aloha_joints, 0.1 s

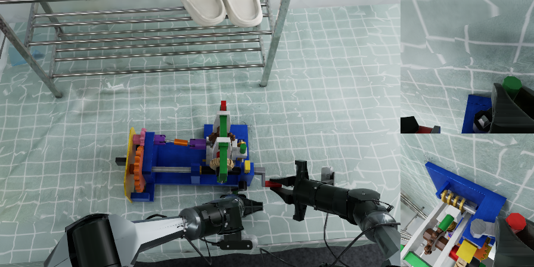R joints -12 75 -18 77 47 8, 231 -199 73, 43 62 -66, -86 6 -50, 15. L joints -69 111 -75 24 41 92, 196 -96 34, 33 -19 -92, 7 98 -18, 15. Camera -8 -1 899, 43 -1 -90, -5 -100 -1
[-1.205, 1.942, -1.315, 0.413, 0.724, 1.604, 0.16, -0.213, 1.313, -0.313, 1.351, 0.813, 0.135, 0.16]

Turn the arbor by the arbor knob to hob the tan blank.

[-1.207, 1.938, -1.318, 0.409, 0.736, 1.602, 0.00, -0.230, 1.204, -0.413, 1.213, 0.886, 0.355, 0.00]
